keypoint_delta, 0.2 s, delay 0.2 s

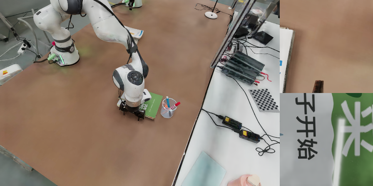R 19 875 480, 0 100 0, 93 0 -36, 88. L -25 704 1435, -12 96 24, 20 -21 96, 0. Camera 881, 6 80 60, 100 -8 0

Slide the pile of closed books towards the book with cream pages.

R513502538501500500501499500 L539512483457498479465495469
